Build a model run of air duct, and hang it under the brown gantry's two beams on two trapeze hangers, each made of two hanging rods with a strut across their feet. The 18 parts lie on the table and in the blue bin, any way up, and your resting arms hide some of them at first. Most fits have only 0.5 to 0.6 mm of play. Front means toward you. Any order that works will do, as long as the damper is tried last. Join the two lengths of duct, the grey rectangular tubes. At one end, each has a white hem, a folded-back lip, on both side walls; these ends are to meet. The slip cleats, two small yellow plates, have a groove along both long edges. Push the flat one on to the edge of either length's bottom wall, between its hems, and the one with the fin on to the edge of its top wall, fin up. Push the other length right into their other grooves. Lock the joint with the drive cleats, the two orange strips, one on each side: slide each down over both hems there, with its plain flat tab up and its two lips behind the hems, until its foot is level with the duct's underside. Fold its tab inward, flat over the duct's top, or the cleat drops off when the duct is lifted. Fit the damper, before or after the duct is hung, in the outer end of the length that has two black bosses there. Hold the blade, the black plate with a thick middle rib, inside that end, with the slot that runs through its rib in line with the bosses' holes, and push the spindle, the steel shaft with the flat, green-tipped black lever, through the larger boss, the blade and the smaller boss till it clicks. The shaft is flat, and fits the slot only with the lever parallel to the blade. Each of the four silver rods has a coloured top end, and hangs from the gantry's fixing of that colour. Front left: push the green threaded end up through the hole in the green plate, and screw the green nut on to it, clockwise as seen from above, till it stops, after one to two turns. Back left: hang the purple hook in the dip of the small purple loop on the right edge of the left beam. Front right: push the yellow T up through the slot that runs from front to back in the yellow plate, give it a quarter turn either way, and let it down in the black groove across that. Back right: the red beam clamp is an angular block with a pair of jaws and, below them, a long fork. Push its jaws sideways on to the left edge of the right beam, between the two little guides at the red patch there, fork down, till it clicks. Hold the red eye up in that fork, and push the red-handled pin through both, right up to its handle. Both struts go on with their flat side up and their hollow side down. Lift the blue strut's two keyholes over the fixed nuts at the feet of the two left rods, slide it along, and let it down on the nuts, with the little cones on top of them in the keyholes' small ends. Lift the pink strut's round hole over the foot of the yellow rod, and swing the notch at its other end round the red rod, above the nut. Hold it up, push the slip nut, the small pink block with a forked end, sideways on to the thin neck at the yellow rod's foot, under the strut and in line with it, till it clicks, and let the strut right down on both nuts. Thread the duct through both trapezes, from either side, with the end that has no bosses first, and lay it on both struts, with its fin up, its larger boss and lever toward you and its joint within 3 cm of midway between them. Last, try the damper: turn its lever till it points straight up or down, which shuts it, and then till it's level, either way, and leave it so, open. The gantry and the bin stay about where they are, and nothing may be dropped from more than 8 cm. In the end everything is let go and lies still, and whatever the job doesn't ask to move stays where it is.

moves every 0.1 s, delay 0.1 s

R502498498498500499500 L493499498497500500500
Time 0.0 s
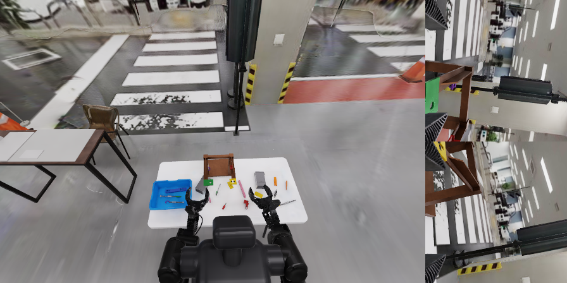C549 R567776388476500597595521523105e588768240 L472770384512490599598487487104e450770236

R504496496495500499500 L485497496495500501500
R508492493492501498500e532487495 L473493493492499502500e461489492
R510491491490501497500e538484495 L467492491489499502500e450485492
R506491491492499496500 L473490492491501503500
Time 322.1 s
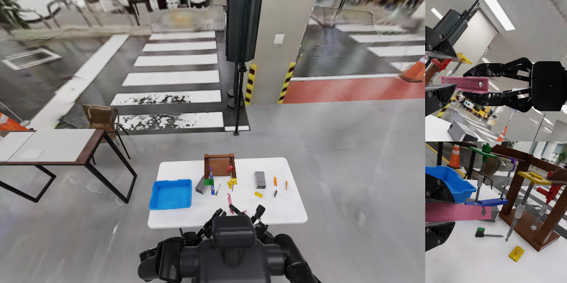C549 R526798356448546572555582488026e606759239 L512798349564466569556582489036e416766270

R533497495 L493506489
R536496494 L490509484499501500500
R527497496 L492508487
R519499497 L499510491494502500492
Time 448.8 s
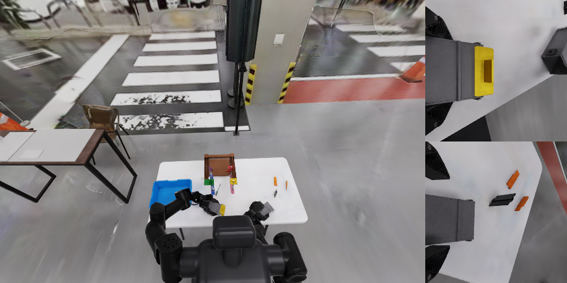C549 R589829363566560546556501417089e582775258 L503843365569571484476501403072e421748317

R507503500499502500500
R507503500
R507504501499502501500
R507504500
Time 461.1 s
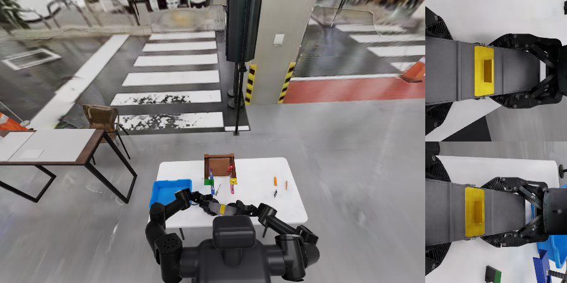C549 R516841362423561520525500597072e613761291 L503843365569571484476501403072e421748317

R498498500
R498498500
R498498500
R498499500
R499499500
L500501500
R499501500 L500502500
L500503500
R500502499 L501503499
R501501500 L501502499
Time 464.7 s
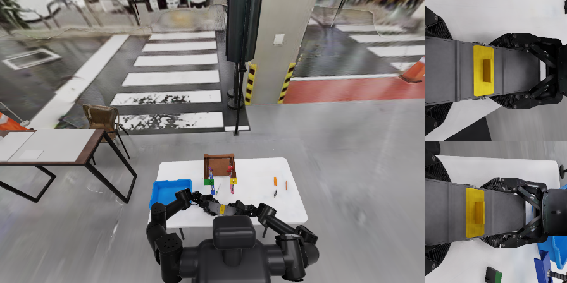C549 R515841362423561519524500597072e613761291 L503843365569570483475501403072e422748317

R500500500500500500494 L500500500500500500494
R500500500500500500504 L500500500500500501504
hold
R500500500500500500490 L500500500500500500490
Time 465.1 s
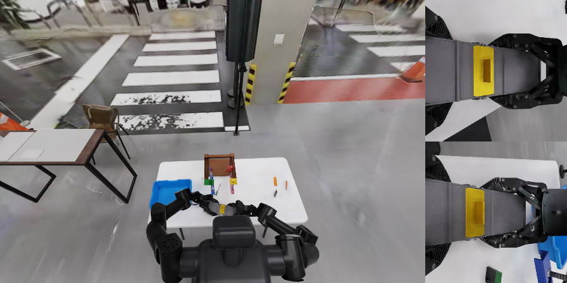C549 R515841362423561519524500597072e613761291 L503843365569571483475501403072e422748317

hold
hold
hold
hold
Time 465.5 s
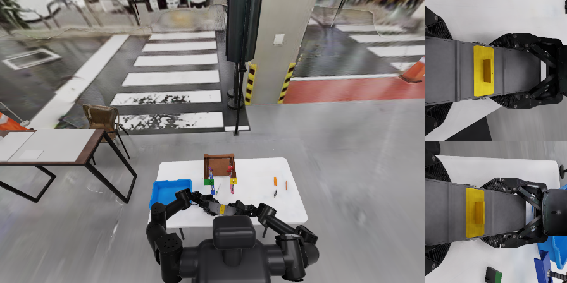C549 R515841362423561519524500597072e613761291 L503843365569571483475501403072e422748317

R499500500 L501500499
hold
R498500501 L502500499
R497500501 L502500499
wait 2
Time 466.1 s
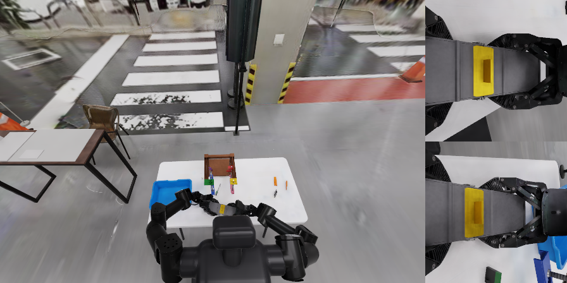C549 R515841362423561519524500597072e612761292 L503843365569571483476501403072e422748317

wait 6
R499499500500500500508 L502500499500500500508
hold
L502500499
hold
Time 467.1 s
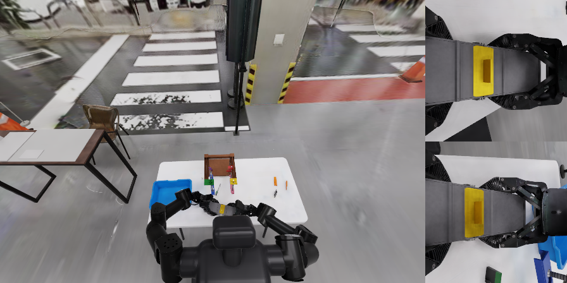C549 R515841362424562519525500597072e612761292 L503843365569571483476501403072e422748317

hold
R499500500501500500514 L502500499500500500514
hold
R501501499500500500496 L502499499500501499496
R503502499499500500491 L501499500500500500491
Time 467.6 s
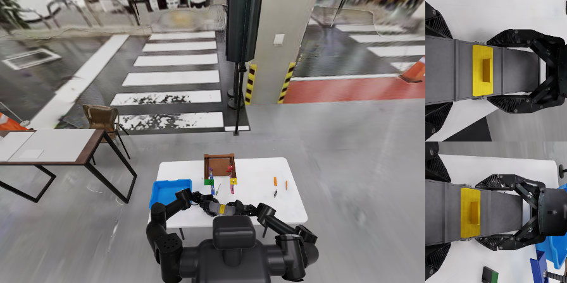C549 R514841362423561520524499597082e612761292 L504843365569571483475501403082e422748317

R503502499499500500491 L500500501500500500491
R503502500
hold
hold
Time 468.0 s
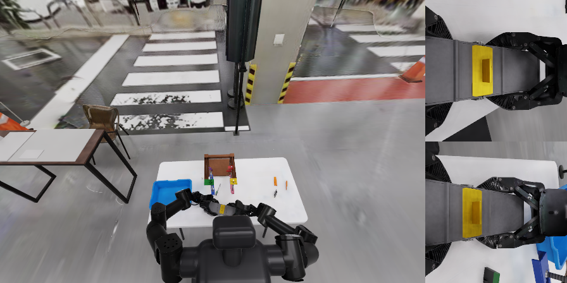C549 R514841362423561519524500597073e612761292 L503844365569571483475501403073e422748317

hold
R500500500500500500505 L500500500500500500505
R500500500500500500505 L500500500500500500505
hold
hold
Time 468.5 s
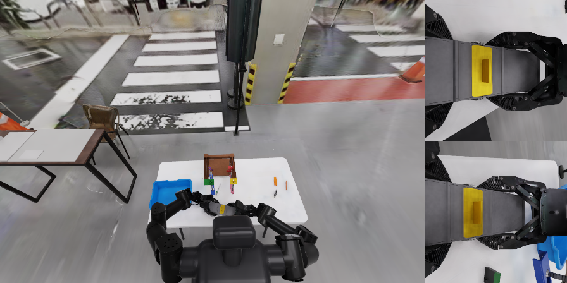C549 R515841362423561519524500597077e612761292 L504843365569571483475501403077e422748317

hold
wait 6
R500500500500500500506 L500500500500500500506
R500500500500500500506 L500500500500500500506
R500500500500500500505 L500500500500500500505
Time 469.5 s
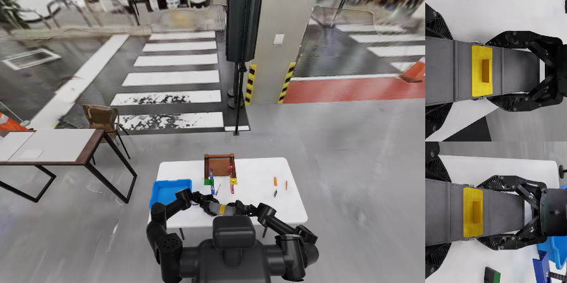C549 R515841362423561519524500597081e612761292 L504843365569571483475501403081e422748317

hold
hold
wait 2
R503497499 L496497501
R506495499 L493493502
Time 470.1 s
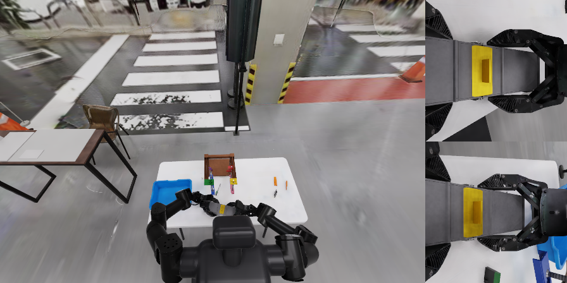C549 R515841362423561519524500597083e613761291 L503843365569571483475501403083e422748317

R512488497 L488487504
R516483495 L485483505
R518475497502501499500 L487485504
R516469498503501499500 L491489503
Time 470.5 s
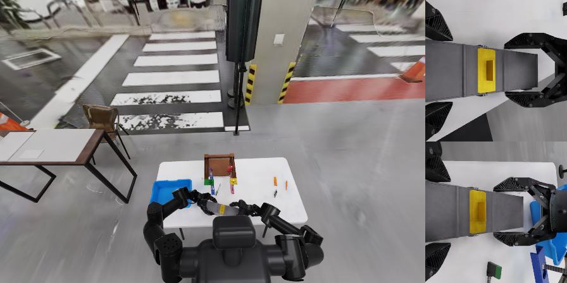C549 R521836361424561520525500597083e618757290 L498839366569571483475501403083e418746317

R509476499 L496493501
R508476501503500499500 L498497501
R511470502503501498500
R512465504504501498500
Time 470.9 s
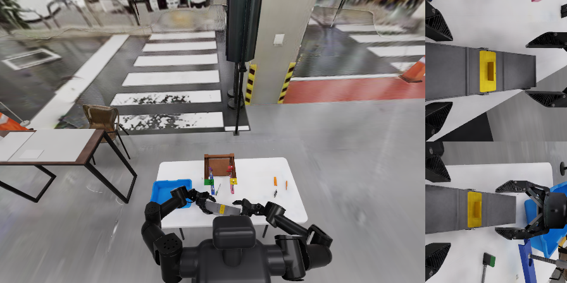C549 R526826361425562523526496596083e625750288 L497837366569571483475501403083e416744316

R516469505504499496482
R521473505503499493482
R522475507503499493486
R524482509502498491495
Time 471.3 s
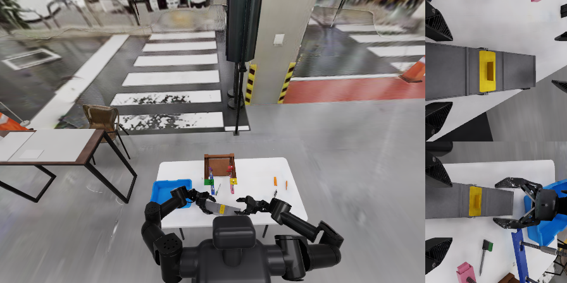C549 R535814363430567526525489596067e633741288 L497836366569571483475501403083e416744316

R531491510500498488500
R529492512500499489500
R529498512499499489500
R531504512498498488500
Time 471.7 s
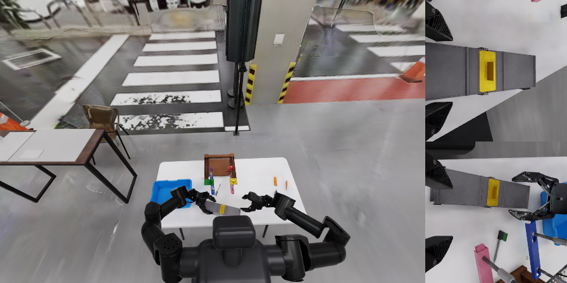C549 R546812366440576524522487597066e635735290 L497836366569571483475501403083e416744316

R531507513497499488500
R531509514497500488500
R531510514497500488500
R531511514496500489500
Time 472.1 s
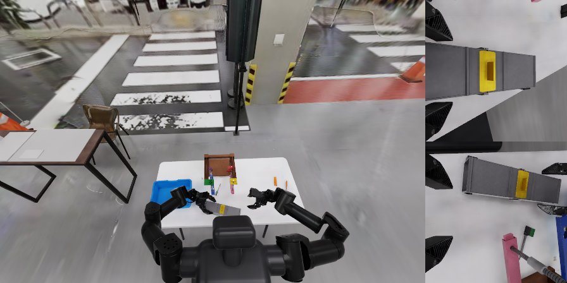C549 R559815371454587519518488598066e634734294 L497836366569571483475501403083e416744316

R531512515496500489500e492506512
R532512515496501488500e491507513
R530512514496501489500
R530511516496501489500
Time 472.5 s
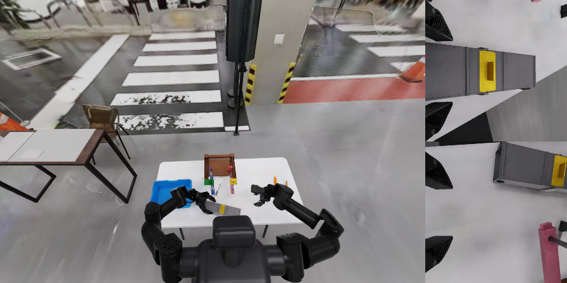C549 R573821377471595513516491598066e631736300 L497836366569571483475501403083e416744316

R532511516496501489500
R531510515496501489500
R532510515496502488500
R532509516496503488500
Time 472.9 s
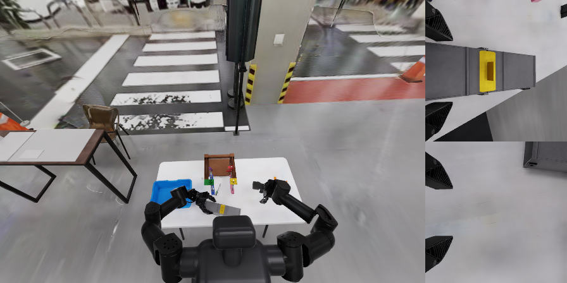C549 R586825383487599508516495599066e627736306 L497836366569571483475501403083e416744316

R532508516496503489500
R532507516496503489500
R533507516496502488500
R530506516496502488500
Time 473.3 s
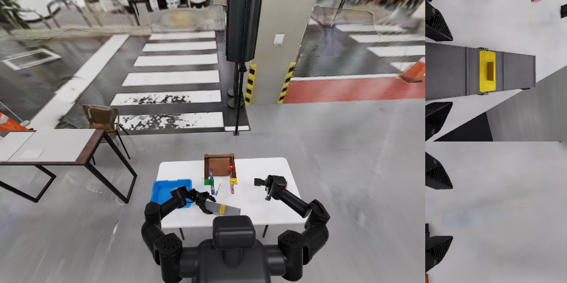C549 R599829389504600502519498598066e622737313 L497836366569571483475501403083e416744316

R518503510498502493500
R514503508498502494500
R517504508498502493500
R516504509498501494500
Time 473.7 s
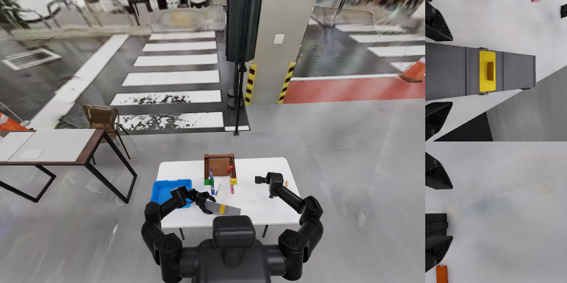C549 R607830393514599498522499598066e617737319 L497836366569571483475501403083e416744316

R514503507498501495500
R511502506499501495500
R507501505499501497500
R506501504499501498500
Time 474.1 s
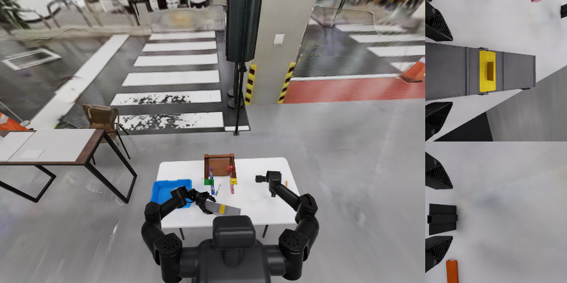C549 R612832395520598495523500597066e613737322 L497836366569571483475501403083e416744316

R507501504499501497500
R506502504499500497500
R505502504500500497500
R505501504
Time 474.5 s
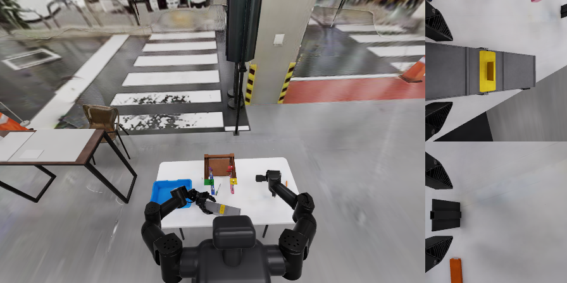C549 R614833396524597494524500597066e611737324 L497836366569571483475501403083e416744316

R502500503
R501499502
hold
hold
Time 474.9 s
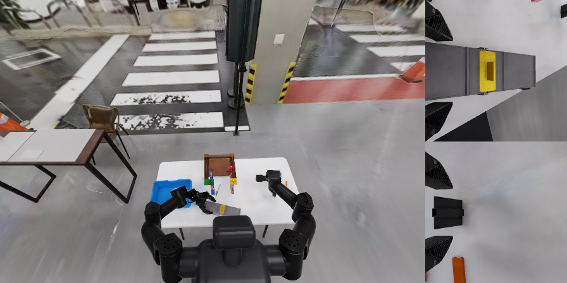C549 R615833396524597494525500597066e610738324 L497836366569571483475501403083e416744316

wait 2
R500502501
R500505501499500499500
R501510499
R502513499
R503515498
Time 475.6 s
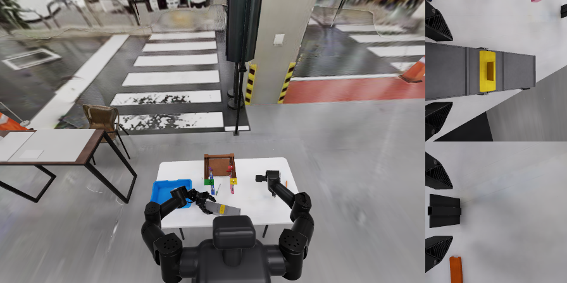C549 R616836397525597494524500597066e608739325 L497836366569571483475501403083e416744316

R502514497
R501510498
R501508499
R500508499
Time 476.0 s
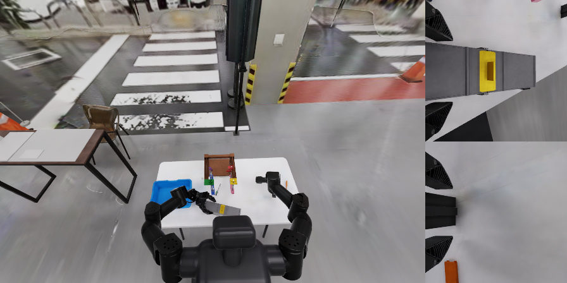C549 R616840397525596494524500597066e606740326 L497836366569571483475501403083e416744316

R500509498
R500508498
R500507499500500500492
R500507499500500500492
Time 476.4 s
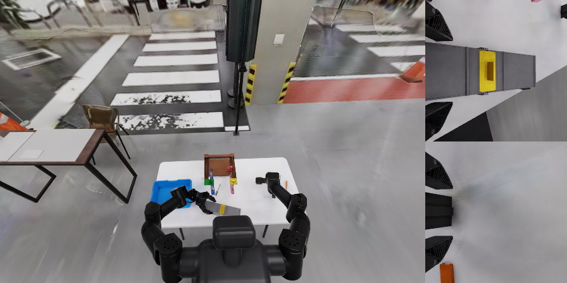C549 R617842397526596494524500597065e604741326 L497836366569571483475501403083e416744316

R500505498500501500487
R500502499500501500491
R500501499500500500494
hold
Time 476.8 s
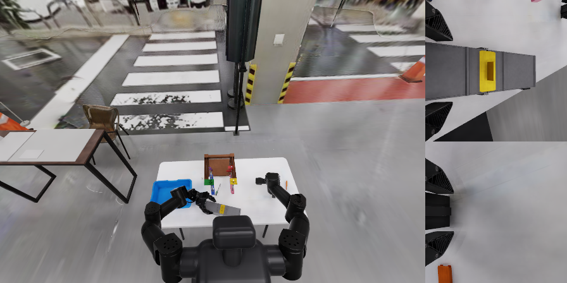C549 R617844396526596494524499597053e603742326 L497836366569571483475501403083e416744316

hold
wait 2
R499500500500500501495
R499500500500500501495
hold
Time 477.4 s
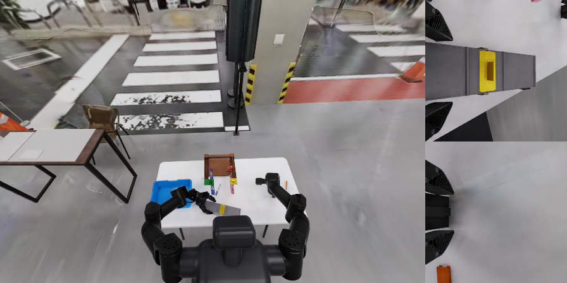C549 R617844396525597494524500597049e604742326 L497836366569571483475501403083e416744316

hold
hold
hold
R500500500500500500460
R500500500500500500460
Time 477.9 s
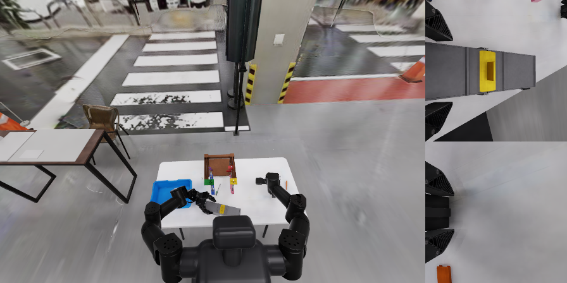C549 R617844396525597494524500597048e604742326 L497836366569571483475501403083e416744316

R500500500500500500460
R500500500500500500460
R500500500500500500460
hold
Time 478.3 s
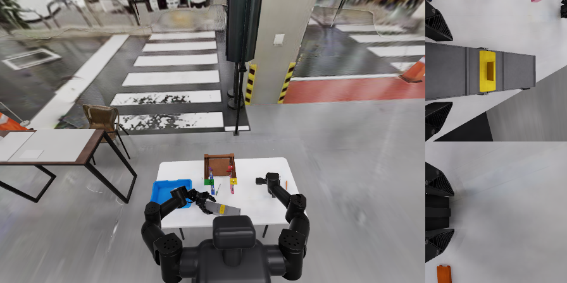C549 R617844396525597494524500597047e604742326 L497836366569571483475501403083e416744316

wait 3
R500496500
R500492500
R501484500
R501477501
R498478502503502502490
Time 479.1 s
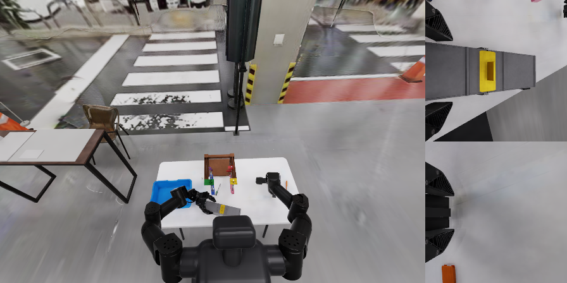C549 R617839395525597493525500597047e608740324 L497836366569571483475501403083e416744316

R496483501506504505490
R494492499509506509490
R492498497511507511490
R491500496511508512490
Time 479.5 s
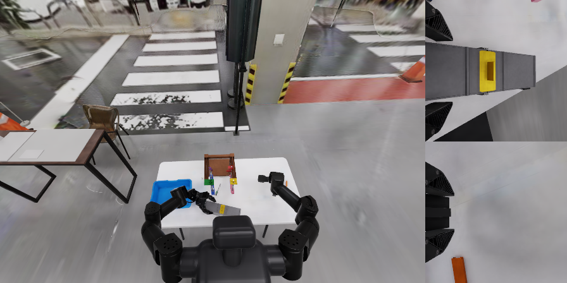C549 R615834396516599502531493595047e615738319 L497836366569571483475501403083e416744316

R491500496511508512490
R492500496511508512490
R492501495511508512490
R493501495511509512490
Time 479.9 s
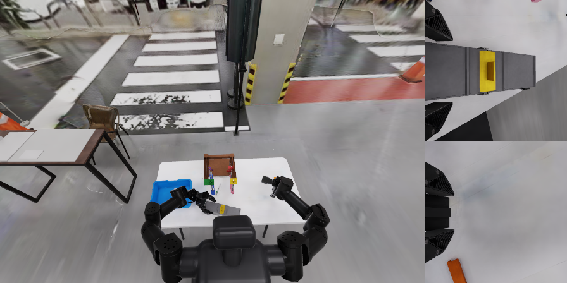C549 R611835395499598517544485589047e624740308 L497836366569571483475501403083e416744316

R492501495511508512490
R493501496512508512490
R493501495512508512490
R494502494511508511490
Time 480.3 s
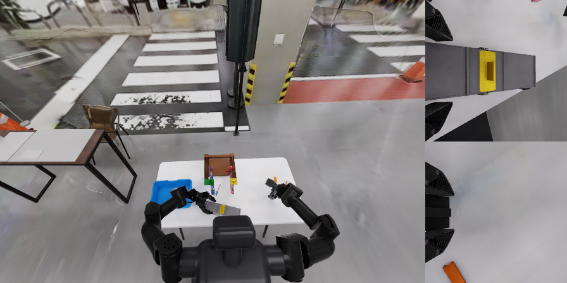C549 R607835394483591537559479578047e629742295 L497836366569571483475501403083e416744316

R494502494510508511490
R494502494511508512490
R495502495511509512490
R495503493510509512490
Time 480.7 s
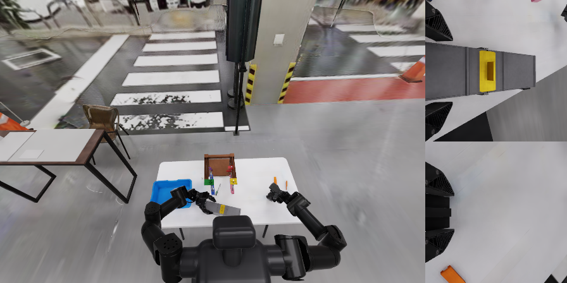C549 R604835393474581552570478569047e632743285 L497836366569571483475501403083e416744316

R494503494511508512490
R496504493511508511490e491516474
R496505492510509511490e488518475
R496504494510509512490
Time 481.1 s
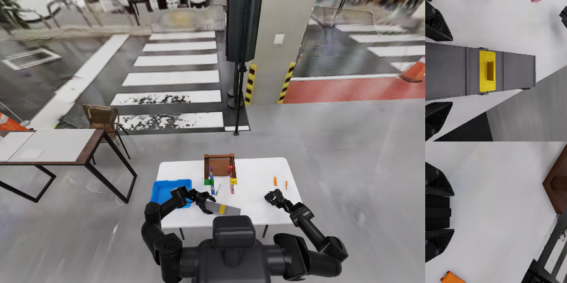C549 R600835391468566568580481557047e630747275 L497836366569571483475501403083e416744316

R496504494510509512490
R496505494511509512490
R495505494511509512490
R496505494510509512490
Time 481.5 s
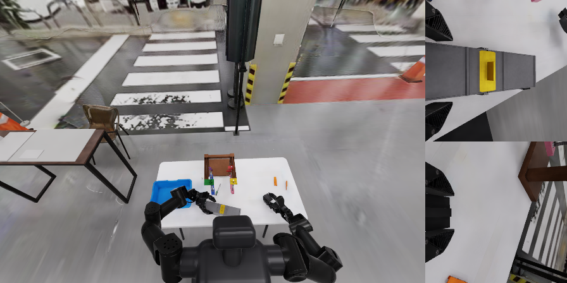C549 R597835390466548581589488544047e623755268 L497836366569571483475501403083e416744316

R496504495511509512490
R496506496509508510490
R496509496507506508490
R499508499505504505490
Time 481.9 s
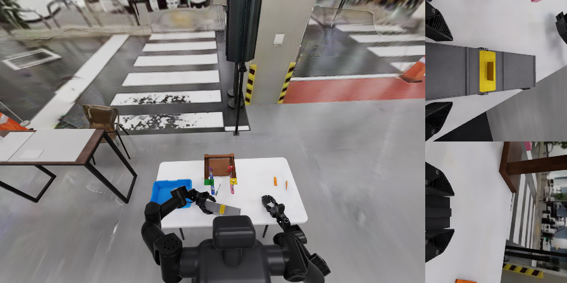C549 R594836388470530590594498533047e612764265 L497836366569571483475501403083e416744316

R501512500502503503490
R501508501
R500507501
R500507500
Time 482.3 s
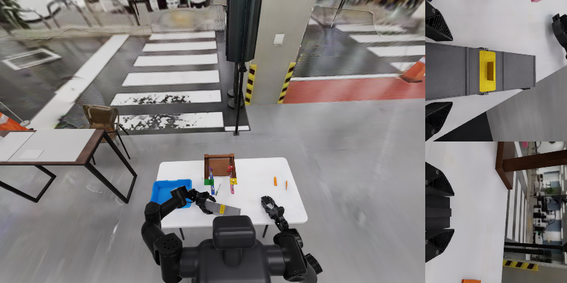C549 R595839388472526592596501529047e606768268 L497836366569571483475501403083e416744316

R499509500
R499506500
R499505501
R499505500
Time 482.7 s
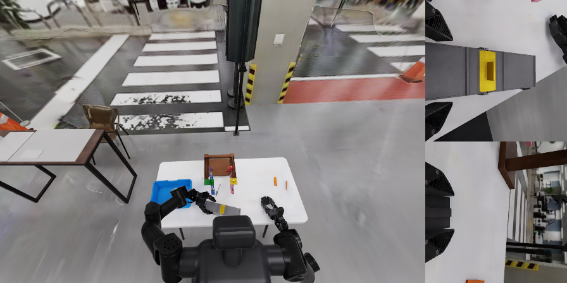C549 R595842387472526592596501529047e604769269 L497836366569571483475501403083e416744316

R499504500
R499502500
hold
hold
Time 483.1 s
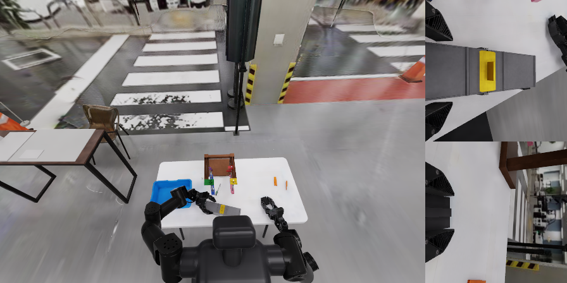C549 R595842387472526592596501529047e603769270 L497836366569571483475501403083e416744316

R499501500500499500514
R499501500500499500512
R500501500500500500510
hold
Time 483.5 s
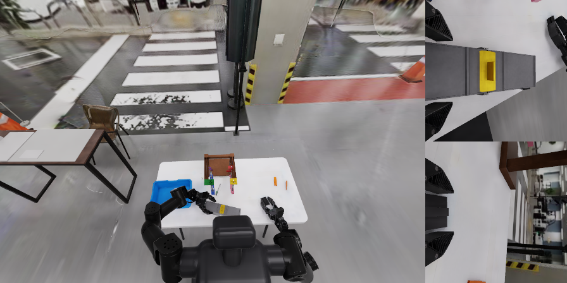C549 R594843387471526592595501530057e603769270 L497836366569571483475501403083e416744316

hold
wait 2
R501497497
R502494494
R506489489
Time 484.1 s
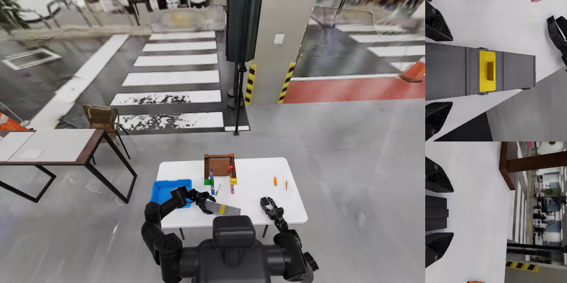C549 R594842386471526592595501530057e605768268 L497836366569571483475501403083e416744316

R508485485500501500500
R518486490497505499462
R525489498494507500462
R530489508493509500471
